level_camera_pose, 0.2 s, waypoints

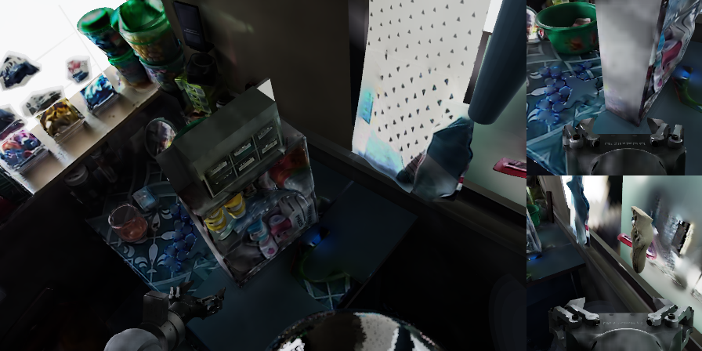R 485 753 239, -23 59 77, 96 0 29, 102. L -305 931 396, 20 67 72, 96 1 -28, 81. Camera 1038, -15 79 60, 98 18 0
R621688310477559577596500529102 L424733349520567572596501472081

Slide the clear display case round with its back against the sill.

L431744353517569570597500475079
